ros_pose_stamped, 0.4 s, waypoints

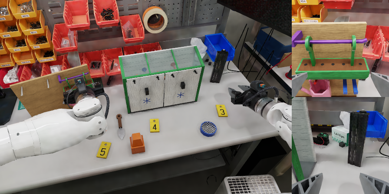R 579 -402 152, 93 19 -33, 20 -98 0, 46. L 604 240 207, 88 29 -38, 31 -95 -1, 78. Camera -8 10 774, 69 -3 -73, -8 -100 -3
right_pose: {position: {x: 0.5794, y: -0.4020, z: 0.1525}, orientation: {x: -0.810, y: -0.082, z: -0.577, w: 0.061}}
right_gripper: {position: 0.0457}
left_pose: {position: {x: 0.6038, y: 0.2404, z: 0.2075}, orientation: {x: -0.821, y: -0.129, z: -0.548, w: 0.092}}
left_gripper: {position: 0.0783}

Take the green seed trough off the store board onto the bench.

right_pose: {position: {x: 0.5793, y: -0.4020, z: 0.1523}, orientation: {x: -0.810, y: -0.082, z: -0.577, w: 0.061}}
right_gripper: {position: 0.0446}
left_pose: {position: {x: 0.6078, y: 0.2541, z: 0.2146}, orientation: {x: -0.810, y: -0.137, z: -0.562, w: 0.094}}
left_gripper: {position: 0.0793}
